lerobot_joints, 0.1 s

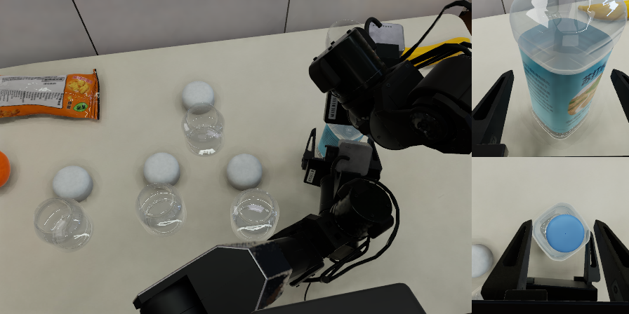R joints 35 108 -98 55 -30 46, 345 -176 167, 62 -18 -77, -28 -96 1, 57. L joints -68 145 -90 -40 47 -12, 336 -174 71, 93 -33 -15, -33 -94 1, 89. Camera 38 52 664, 44 -7 -89, -16 -99 0
{"right_j1.pos": 34.9, "right_j2.pos": 107.7, "right_j3.pos": -98.1, "right_j4.pos": 55.0, "right_j5.pos": -30.2, "right_j6.pos": 45.5, "right_grip.pos": 59, "left_j1.pos": -68.4, "left_j2.pos": 144.6, "left_j3.pos": -90.0, "left_j4.pos": -39.9, "left_j5.pos": 47.2, "left_j6.pos": -12.0, "left_grip.pos": 92}

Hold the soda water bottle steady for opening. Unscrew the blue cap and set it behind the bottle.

{"right_j1.pos": 34.8, "right_j2.pos": 107.2, "right_j3.pos": -97.1, "right_j4.pos": 54.2, "right_j5.pos": -30.0, "right_j6.pos": 45.1, "right_grip.pos": 58, "left_j1.pos": -68.0, "left_j2.pos": 145.5, "left_j3.pos": -90.4, "left_j4.pos": -40.9, "left_j5.pos": 46.7, "left_j6.pos": -10.9, "left_grip.pos": 50}
